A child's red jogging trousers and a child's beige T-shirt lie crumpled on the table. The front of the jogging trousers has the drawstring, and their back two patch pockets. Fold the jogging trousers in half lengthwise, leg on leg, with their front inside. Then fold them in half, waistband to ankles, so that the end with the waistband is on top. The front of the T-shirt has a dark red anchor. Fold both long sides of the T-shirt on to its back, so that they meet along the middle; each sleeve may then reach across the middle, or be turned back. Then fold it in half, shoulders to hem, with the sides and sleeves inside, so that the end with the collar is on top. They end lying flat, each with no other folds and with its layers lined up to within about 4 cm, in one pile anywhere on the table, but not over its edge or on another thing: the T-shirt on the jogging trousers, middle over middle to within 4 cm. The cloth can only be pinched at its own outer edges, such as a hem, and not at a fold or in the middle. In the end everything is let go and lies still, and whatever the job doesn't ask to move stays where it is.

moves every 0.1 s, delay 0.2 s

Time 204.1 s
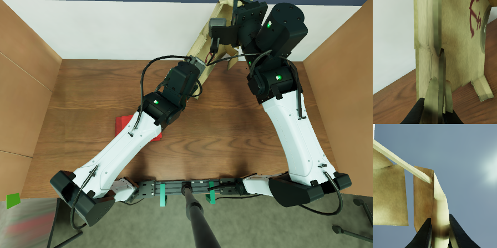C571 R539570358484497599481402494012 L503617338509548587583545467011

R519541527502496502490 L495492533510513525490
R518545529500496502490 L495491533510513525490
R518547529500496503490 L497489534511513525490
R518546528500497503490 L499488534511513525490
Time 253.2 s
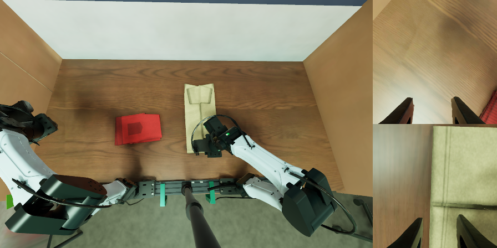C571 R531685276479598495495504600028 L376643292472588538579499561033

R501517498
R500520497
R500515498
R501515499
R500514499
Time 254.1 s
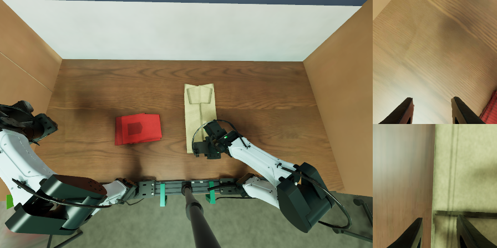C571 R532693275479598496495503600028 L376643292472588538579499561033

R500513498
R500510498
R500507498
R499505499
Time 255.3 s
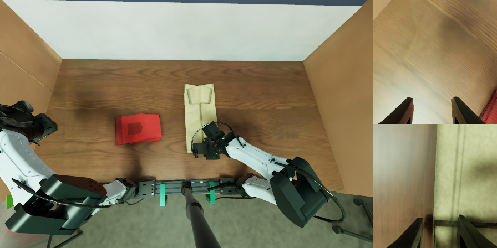C571 R531696274479598495495504600028 L376643292472588538579499561033

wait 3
R501501500500500499471
R501501500500500499471
R502502499499500499489
R502501499500500499489
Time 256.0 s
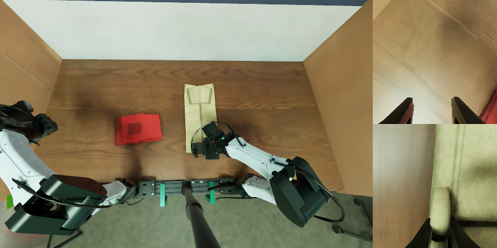C571 R531696274479598495495504600012 L376643292472588538579499561033

R501501499500500500489
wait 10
R485491502496507500490
R469481504493513500490
R454472509492518501490
R444464517494522504490
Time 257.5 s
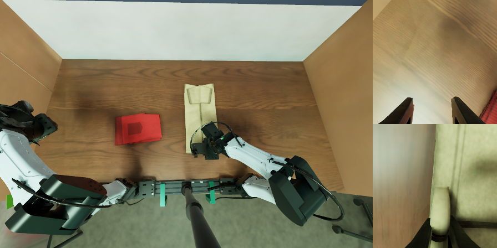C571 R530697273481598493497507600012 L376643292472588538579499561033

R440457522495524506490
R440455522495526507490
R441453522494527509490
R442451522494527510490
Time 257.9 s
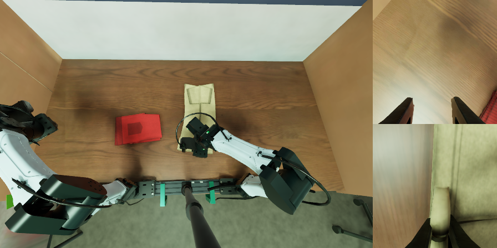C571 R517689276483598487516515597012 L376643292472588538579499561033

R443449522494527511490
R444448521494527511490
R444448521493527511490
R445448520493527511490
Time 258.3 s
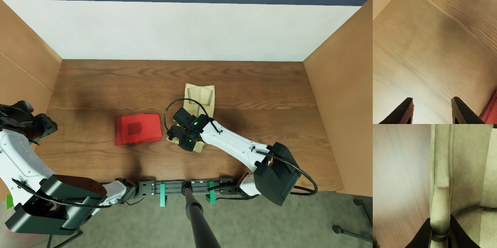C571 R503679282477596487540521589012 L376643292472588538579499561033

R445448521493527512490
R446448522493526513490
R446449524493526514490
R447451525493525515490
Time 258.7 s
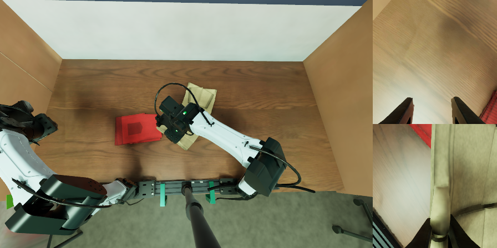C571 R489667289469595489561529574012 L376643292472588538579499561033

R448451524493524515490
R449451524493524515490
R450453521493523515490
R452455518494522514490
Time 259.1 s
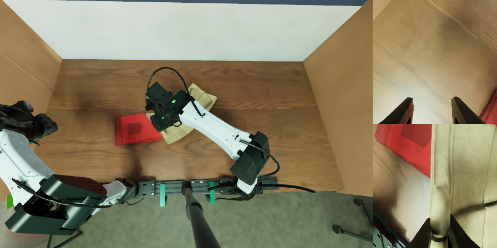C571 R474658298459591493575538554012 L376643292472588538579499561033

R462462511495517512490
R459468505496515513490
R456473501496515514490
R458476500497513513490
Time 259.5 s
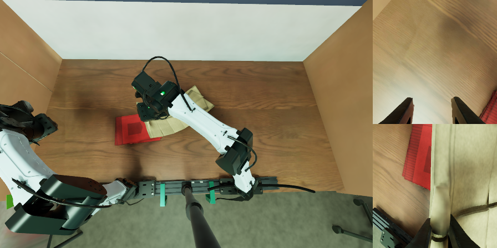C571 R462651304450587498581547535012 L376643292472588538579499561033

R458481497498513513490
R456485497499514514490
R461485496499513513490
R465498493498509510490
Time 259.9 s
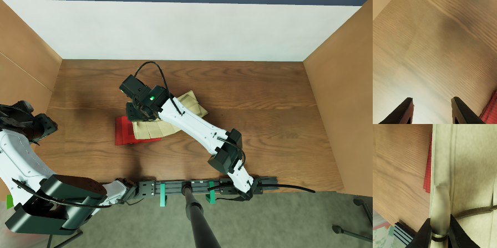C571 R449650304442581502580556523012 L376643292472588538579499561033

R466510495497506508490
R471514496498503506490
R472519495498502505490
R471517494499501506490
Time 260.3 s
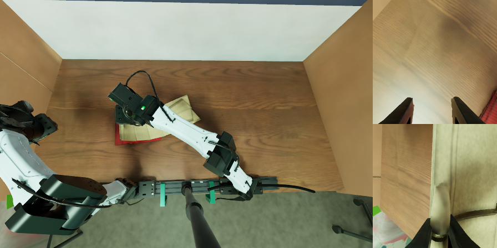C571 R437652302435575507575564516012 L376643292472588538579499561033

R473512494499500506490
R475518494499500504490
R474521495500500504490
R476516497501500505490
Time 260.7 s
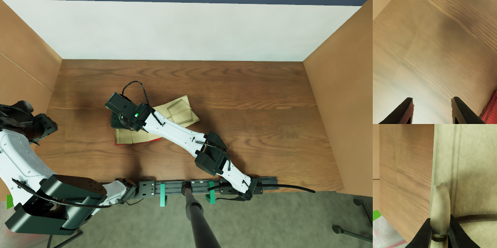C571 R429662301433574506574566513012 L376643292472588538579499561033

R478517497501500504490
R480515498502500503490
R482516498
R485505500502500503490
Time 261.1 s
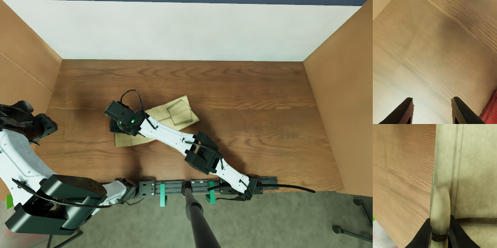C571 R424674299433574505574566513012 L376643292472588538579499561033

R485497501503500504490
R484492502503500505490
R483492503503500505490
R483491503503500505490
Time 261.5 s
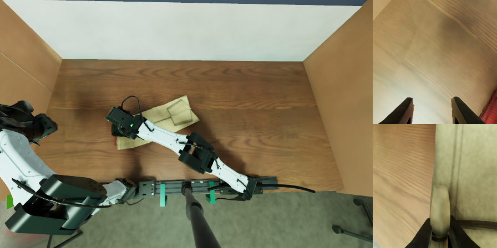C571 R422683298435576505576564512012 L376643292472588538579499561033

R483488503503500506490
R484486503503500506490
R484484504504500506490
R484484503504500506490
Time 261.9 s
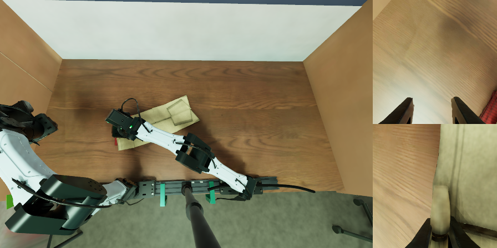C571 R421688297436577504577563512012 L376643292472588538579499561033

R483485503503499506490
R484483503503499507490
R486481503503499506490
R488479502503499506490
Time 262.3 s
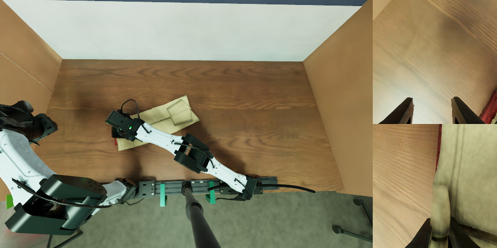C571 R420690298436577505577563512012 L376643292472588538579499561033

R488479502503499506490
R488480502503499506490
R488480502503499506490
R489481502502499505490
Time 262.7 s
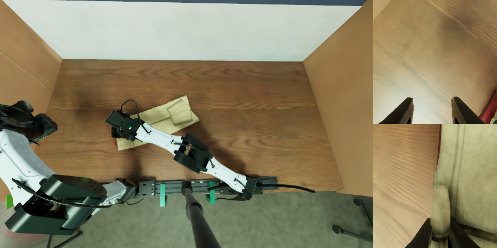C571 R419690298436577505577563512012 L376643292472588538579499561033

R492485501502500504490
R496492500
hold
hold
